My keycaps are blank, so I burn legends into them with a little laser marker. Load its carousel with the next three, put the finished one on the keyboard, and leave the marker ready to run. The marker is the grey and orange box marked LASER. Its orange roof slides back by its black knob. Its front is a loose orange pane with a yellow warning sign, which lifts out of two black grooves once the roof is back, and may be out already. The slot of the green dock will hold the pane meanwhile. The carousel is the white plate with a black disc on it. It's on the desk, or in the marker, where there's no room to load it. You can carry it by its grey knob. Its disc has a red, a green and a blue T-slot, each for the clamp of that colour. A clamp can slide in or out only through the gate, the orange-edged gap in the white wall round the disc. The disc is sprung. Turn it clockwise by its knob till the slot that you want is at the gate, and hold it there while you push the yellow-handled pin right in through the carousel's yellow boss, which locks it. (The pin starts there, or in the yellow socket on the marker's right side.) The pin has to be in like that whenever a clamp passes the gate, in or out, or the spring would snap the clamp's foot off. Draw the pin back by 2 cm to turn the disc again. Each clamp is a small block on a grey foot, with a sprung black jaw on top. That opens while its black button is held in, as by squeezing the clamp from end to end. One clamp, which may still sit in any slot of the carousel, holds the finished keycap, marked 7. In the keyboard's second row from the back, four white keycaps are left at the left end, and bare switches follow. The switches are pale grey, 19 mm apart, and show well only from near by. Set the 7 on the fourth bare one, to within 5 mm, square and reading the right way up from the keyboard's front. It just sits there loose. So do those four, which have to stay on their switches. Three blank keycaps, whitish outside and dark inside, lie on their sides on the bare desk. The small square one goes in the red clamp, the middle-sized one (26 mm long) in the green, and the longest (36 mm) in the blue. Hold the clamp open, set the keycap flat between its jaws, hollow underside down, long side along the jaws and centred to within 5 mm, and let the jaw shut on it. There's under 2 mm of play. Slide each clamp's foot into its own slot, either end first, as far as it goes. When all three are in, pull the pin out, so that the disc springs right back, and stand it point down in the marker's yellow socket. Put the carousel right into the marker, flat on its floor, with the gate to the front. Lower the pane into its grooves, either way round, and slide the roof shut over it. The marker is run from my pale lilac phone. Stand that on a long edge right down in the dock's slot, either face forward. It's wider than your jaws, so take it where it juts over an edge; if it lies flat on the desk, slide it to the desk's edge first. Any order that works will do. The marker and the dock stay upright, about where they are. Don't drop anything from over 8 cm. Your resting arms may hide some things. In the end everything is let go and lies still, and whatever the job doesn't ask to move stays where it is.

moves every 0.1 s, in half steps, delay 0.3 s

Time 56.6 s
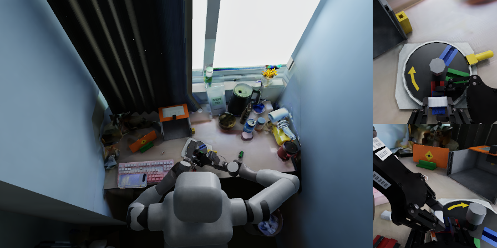C560 R507826374411526537538500592041e620762314 L507825374524580555592500460032e433797291

hold
hold
hold
L500502500498500501511
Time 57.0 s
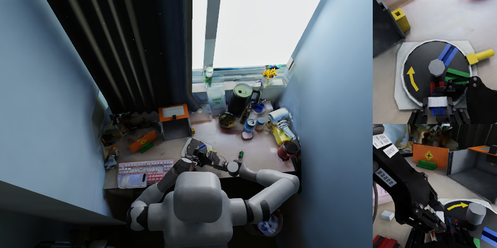C560 R507826374411526537539500592041e620762314 L507825375524582552591500460032e435797293

L499502498498500501511
L500500500500498500508
hold
hold
hold
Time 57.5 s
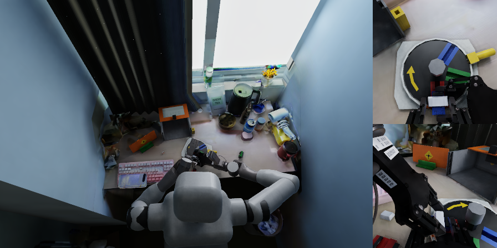C560 R507826374411526537539500592041e620762314 L507825375523583552591500460041e436797293

hold
L497478495515500493500
L495456492528500488500
L478460453537510484500
L460470421541518482500e326428429
L442492395534522483500e320394412
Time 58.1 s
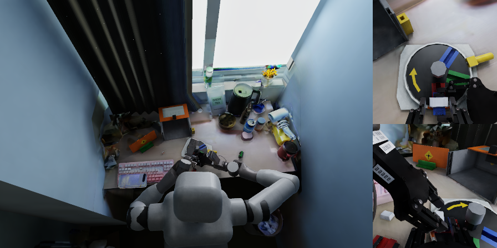C560 R507826374411526537539500592041e620762314 L507822375525578558592500461042e430796291

L438500393528522485500
R494500487 L431518392523522488500
R490500476 L428526396519520488500
R485500465 L432532406514516492500
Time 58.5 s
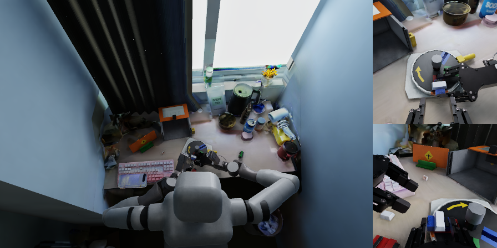C560 R507826374411526537539500592041e620762314 L499814362542553574587499451042e402782278

R487500464 L438532416512514493500
R487500464 L454526437508512495500
R486500466 L465522456504508500500
R489482479 L482510478
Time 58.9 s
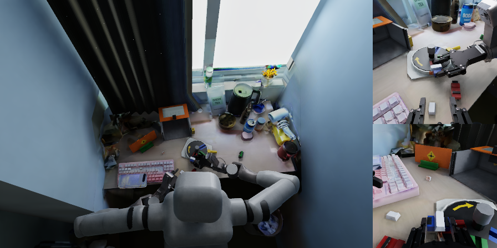C560 R505826370411525538539500592041e621762314 L487816344556535575580499440042e384758268

R492466491 L492508491
R476454522500510500490 L497504499
R458450545500520500490e485518507
R434464557501524502490e459542518
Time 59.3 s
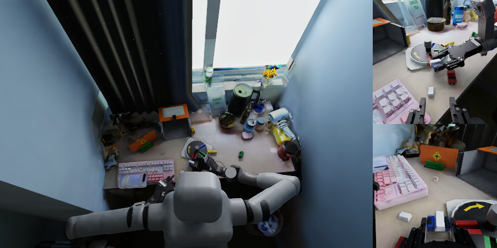C560 R503825365411526537539501592041e621763313 L481818337560532573577500437042e382750266

R427486564501528502490
R422502568498530501490
R420500569498530501490
R420500569500530500490
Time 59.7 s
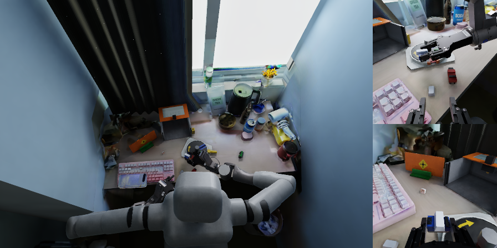C560 R493818377420527553555500583041e614768316 L481819337560532573577500437042e381750266

R420498569500528500490e393560517
R433514558498524501490e399554504
R445530548497522502490
R468544527497514499490
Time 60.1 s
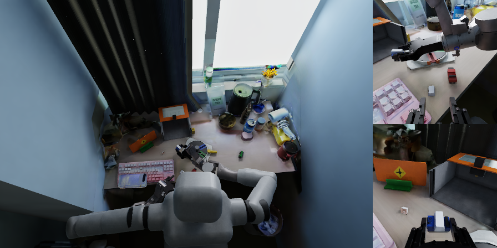C560 R481819391432528568571499571041e599777322 L481819337560532573577500437042e381750266

R480538513
R493532504
R496524500
R495510496501500502518
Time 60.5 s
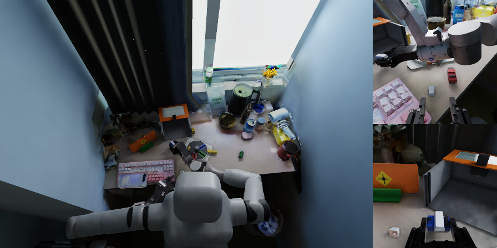C560 R472825399441529575579500561041e584784322 L481819337560532573577500437042e381750266

R496504498500500500518
R496500498500500500514
hold
hold
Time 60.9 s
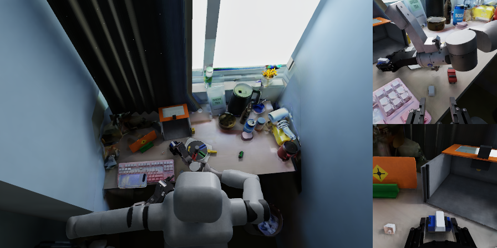C560 R472829400442529576579500561050e582786322 L481819337560532573577500437042e381750266

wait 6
R502478496
R503454493
R481460477479504485476
R460480462459508472476
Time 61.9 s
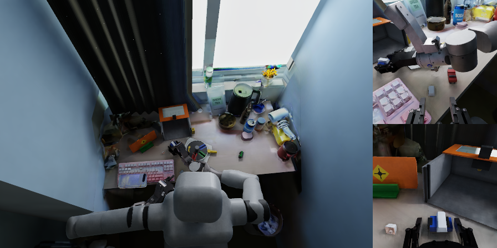C560 R471828399442529576579500561058e581785322 L481819337560532573577500437042e381750266

R426480442447508467484
R420488439439512463500e341506502
R428486453451508471500e354500492
R444490464465506482500
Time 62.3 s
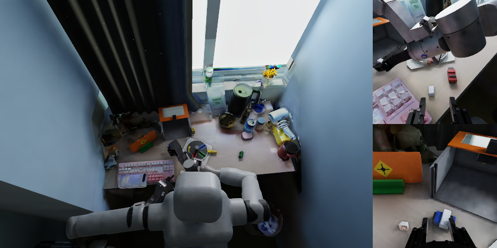C560 R468826393452554570583500557036e576784324 L481819337560532573577500437042e381750266

R479502485482504490500
R488496496
hold
hold
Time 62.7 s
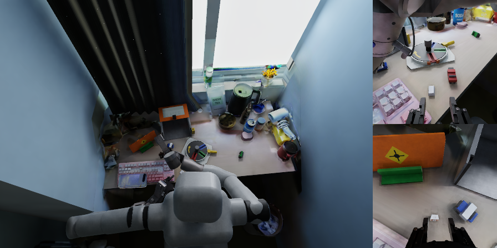C560 R457825384469580551586500552035e552784324 L481819337560532573577500437042e381750266

hold
R500516504492502495500
R499530506485504491500
R497528507489504493500
R497520507492504495500
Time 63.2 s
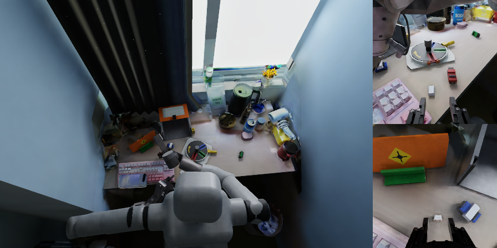C560 R456827384471582549586500551035e549783325 L481819337560532573577500437042e381750266

R498520504e500476526
R501514509
R500508504502498499476
R501504502502500499476
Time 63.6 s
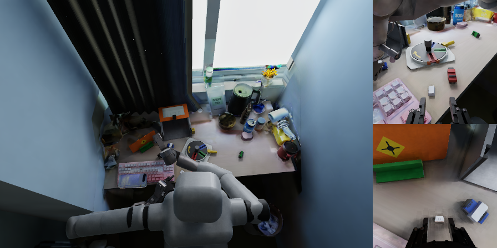C560 R456832385475587543587501549035e546779327 L481819337560532573577500437042e381750266

R501500502500500500485
R501502502500500500495
R500500500500500500495
R500500500500500500495
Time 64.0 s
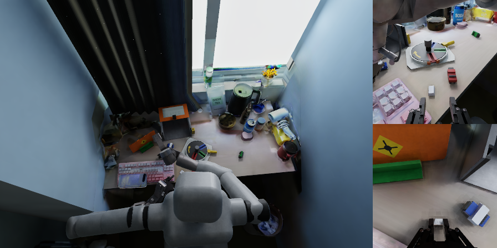C560 R456833385475586544587500549016e546778328 L481819337560532573577500437042e381750266

R509478499510496505505
R516456499518492510500
R551444494527490516500
R578438489533488522500
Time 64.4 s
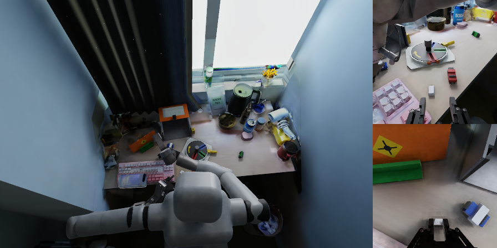C560 R456832386474586545587500550016e549779328 L481819337560532573577500437042e381750266

R602464471533492522500
R610486457531496519500
R614506445527500516500
R616508444526502519500
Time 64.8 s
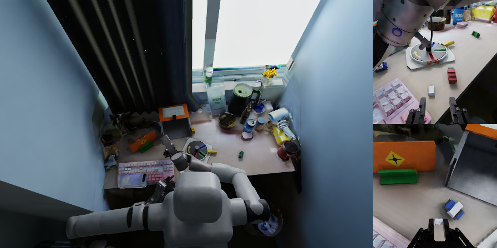C560 R469819385459568561583500555016e572782326 L481819337560532573577500437042e381750266

R614512441525502517500
R616514440526502515500e620476406
R611516436526504515500e601474401
R611524428521508515500
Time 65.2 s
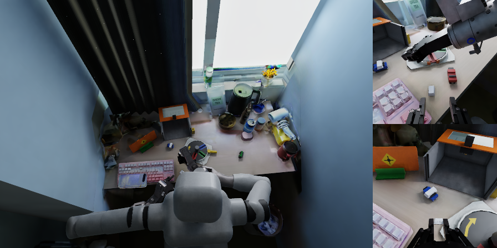C560 R491817376452546575584500554016e600782313 L481819337560532573577500437042e381750266

R604530421520512513500
R600528419523518514500
R583544422521518511500
R570558428517516508500e495518432
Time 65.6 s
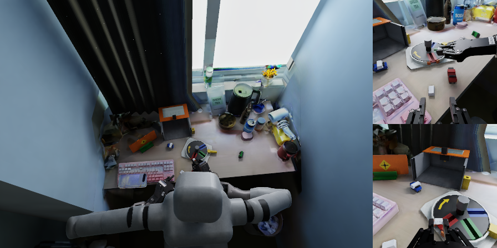C560 R513817364452523585587500549016e617777297 L481819337560532573577500437042e381750266

R547558447510512505500e485526439
R531558462504510502500
R513538483
R503528493
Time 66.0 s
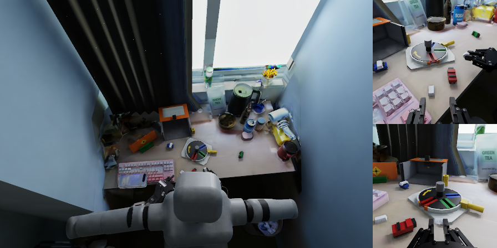C560 R526824352460507592592500540016e619778287 L481819337560532573577500437042e381750266

R500512500e493508481
Re496504482
hold
hold
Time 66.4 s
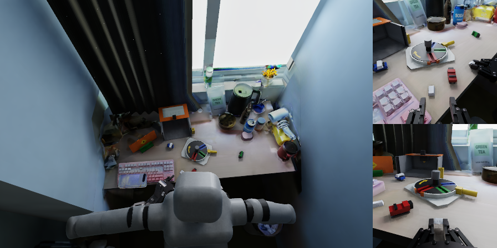C560 R529831349463506593593500537016e617781282 L481819337560532573577500437042e381750266

hold
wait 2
R500500500501500502519
R500500500501500502519
R500500500500500500514
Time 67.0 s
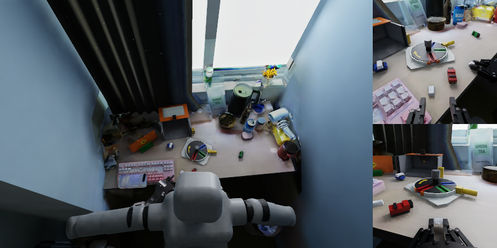C560 R529831349463506593593500537016e616781281 L481819337560532573577500437042e381750266

hold
hold
hold
hold
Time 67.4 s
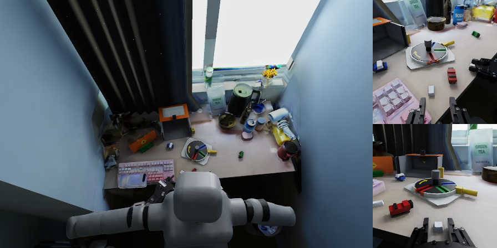C560 R529831349463505593593501537033e616781280 L481819337560532573577500437042e381750266

R504480495499498498500
R506460491
R521460518487476491500 L520502509497500502500
R531468546478456483500e592374537 L539506521492502505500
R549464571478450476500e588350539 L571502538486502508500
R543462572479450478500 L587500552484502512500
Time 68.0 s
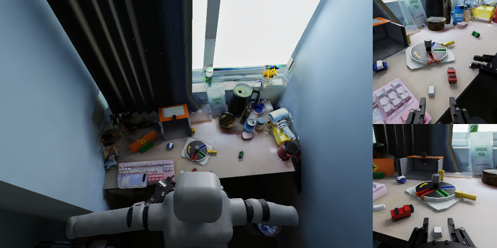C560 R529827348459509591591501541033e620776281 L481819337560533573577500437042e382752266

R539466574483450477500 L589494548481502514500
R537472578489450479500 L579494543477500519500
R535482587492450479507 L561490533480500517500e570594529
R532488593493448478507 L547486527487500513500e566576523
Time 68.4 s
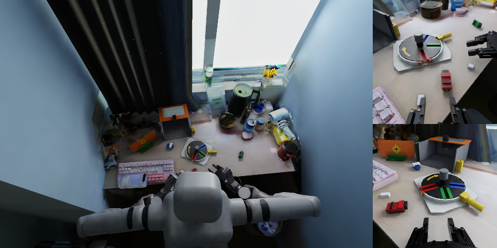C560 R535824358433532566570500571033e634753288 L494823343557548567576500435042e388764269

R523492597495448480500 L522492517493498507500
R516496598498448482500 L511492510
R510496584500460486500 L499498503
R506494567501472490500e455544564
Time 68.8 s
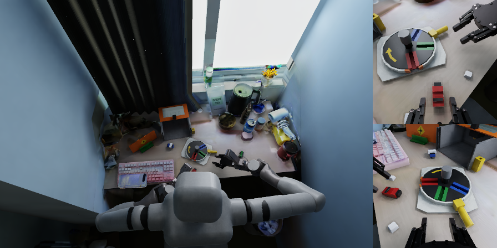C560 R541823373418551527531501595040e633750296 L505823349550564559576500435042e399781274

R501494535501486497500e473526533
R497496518
hold
hold
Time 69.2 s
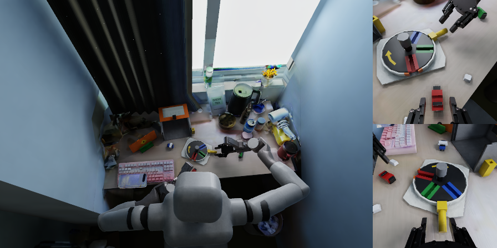C560 R543823383418557508510500600040e627757308 L505823349550564559576500436042e401782275

hold
R492520503 L503514505497498502500
R486540504 L508528509493498504500
R485544502 L509532511495498503500
R488536500 L506526510498498504500
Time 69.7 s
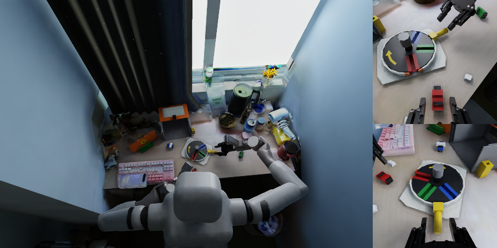C560 R542824385418557508510500600040e625759309 L505823349549564559577500436042e401782275

R496520500 L504522507
R499508498 L503518505
R500502500501500497460 L502510503500502500472
R500502500501500497460 L503504501500502500472
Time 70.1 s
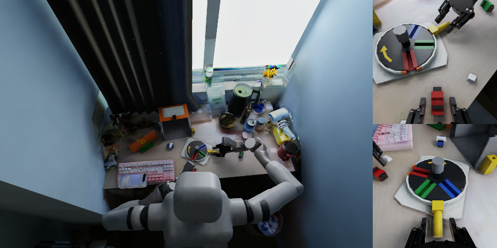C560 R540830385418557508509500600040e623762311 L506829351547567557578500437042e405785276

R500500500500500500473 L500502500500500500482
R501500502500500500485 L500502500500500500493
R500500500500500500485 L500502500500500500493
R500500500500500500485 L500502500500500500493
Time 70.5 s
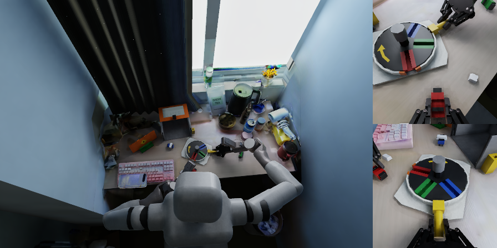C560 R540831385418557508509500600016e622763311 L507830351547567557577500437023e405786277

L497484507500494500490
L493464516500490500490
L490466541502476499490
L485484563502462499490
L488500557499464498490
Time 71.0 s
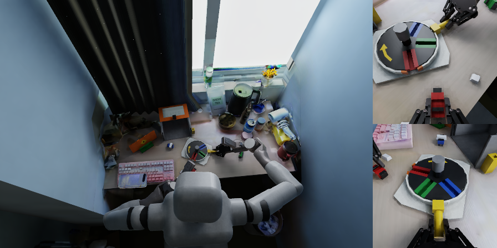C560 R540831385418557508509500600016e622762311 L506829352545568558579500439023e407787276

L491502546499472498490
L494500525499486498490
L498500508e515508490
Le505504490
